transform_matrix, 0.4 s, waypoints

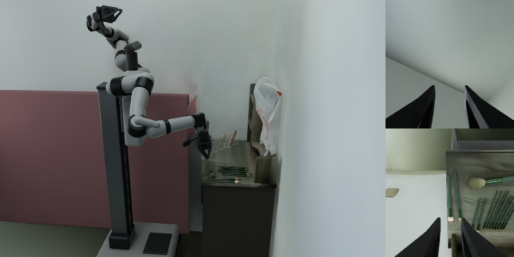R 396 -195 145, 18 -1 -98, -1 100 -1, 23. L -58 -44 839, 92 -29 26, 34 91 -21, 32. Camera 463 -1760 865, -8 94 -34, 100 9 0
right matrix: -0.984 -0.011 0.177 0.396 -0.013 1.000 -0.008 -0.195 -0.176 -0.010 -0.984 0.145; gripper: 0.023
left matrix: 0.180 0.345 0.921 -0.058 -0.288 0.914 -0.286 -0.044 -0.941 -0.214 0.264 0.839; gripper: 0.032

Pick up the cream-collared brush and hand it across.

right matrix: -0.928 -0.059 0.368 0.469 -0.053 0.998 0.026 -0.201 -0.369 0.004 -0.929 0.050
left matrix: -0.254 0.319 0.913 0.093 -0.408 0.821 -0.400 -0.065 -0.877 -0.474 -0.079 0.844
